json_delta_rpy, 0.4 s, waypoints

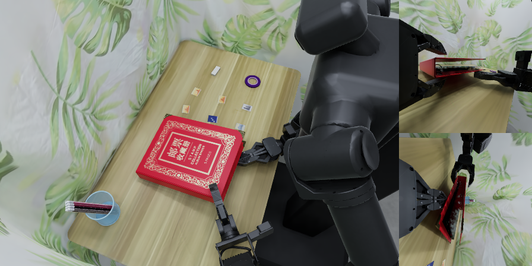R 174 70 51, 73 68 -4, 68 -73 -1, 0. L 210 218 86, 60 -78 -17, -22 4 -97, 75. Camera 140 525 982, 19 -47 -86, -93 -37 0

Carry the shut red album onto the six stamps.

{"right": {"position": {"x": -0.1, "y": 0.1, "z": 0.0}, "rotation": {"roll": 0.0, "pitch": -0.1, "yaw": 0.0}}, "left": {"position": {"x": 57.2, "y": -1.8, "z": -11.5}, "rotation": {"roll": -0.1, "pitch": 0.3, "yaw": -0.3}}}
